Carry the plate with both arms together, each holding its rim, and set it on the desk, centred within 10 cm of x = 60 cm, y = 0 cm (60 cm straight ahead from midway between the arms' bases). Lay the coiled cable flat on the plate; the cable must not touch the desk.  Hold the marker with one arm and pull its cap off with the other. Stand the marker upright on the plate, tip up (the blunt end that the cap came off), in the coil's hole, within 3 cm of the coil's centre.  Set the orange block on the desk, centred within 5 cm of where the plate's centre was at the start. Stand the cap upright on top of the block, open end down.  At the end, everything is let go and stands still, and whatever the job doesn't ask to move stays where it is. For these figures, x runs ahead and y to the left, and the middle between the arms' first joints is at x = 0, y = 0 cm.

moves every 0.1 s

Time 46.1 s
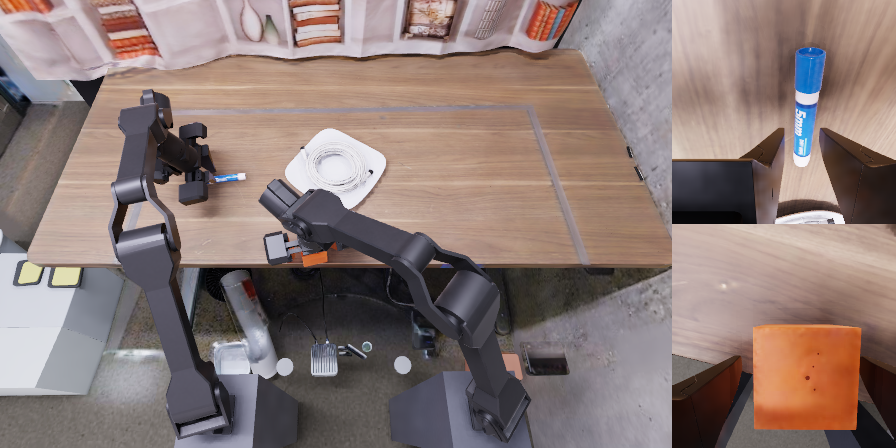C562 R488690337494597525597500523078 L427687383527593524488479597023

hold
hold
hold
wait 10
R500499501500500500467
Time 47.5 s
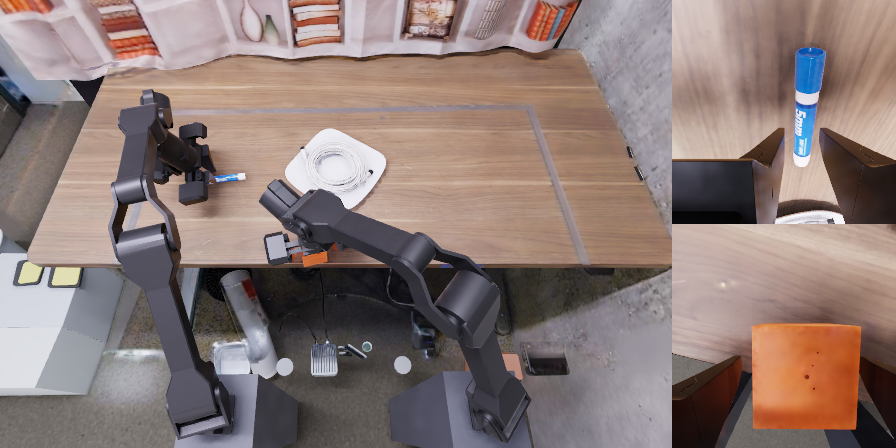C562 R488690337494597525597500523071 L427687383527593524488479597023

R500500501500500500467
R499499500500500501481
R500501499500501500495
R500501500500500500495
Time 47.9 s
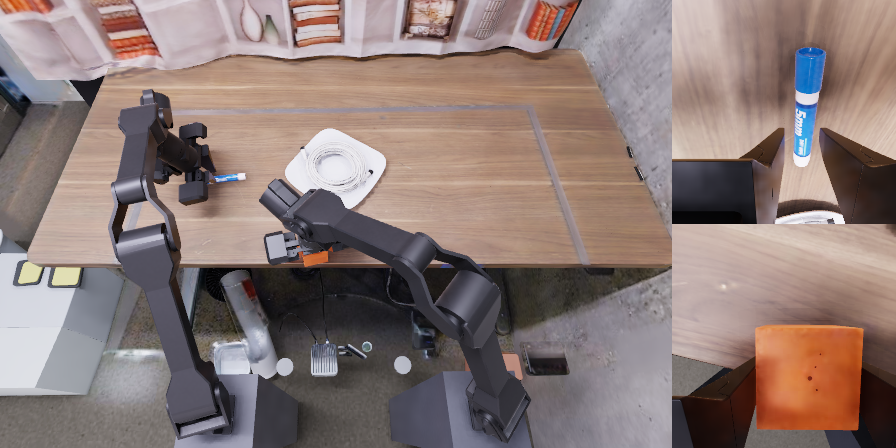C562 R488690337494597525597500523050 L427687383527593524488479597023

R500500501500500500495
R500495499500500500505
R500488500
R500485500
R500483500
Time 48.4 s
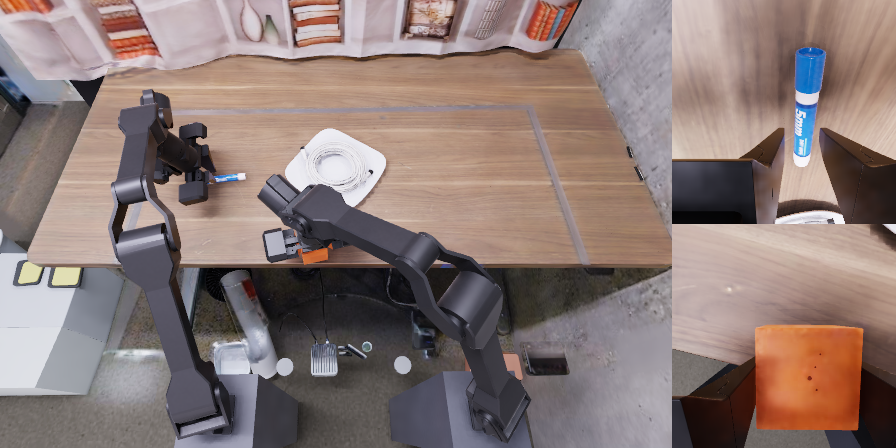C562 R488686337494597525597500523051 L427687383527593524488479597023

R500484500
R500490500
R500496500
hold
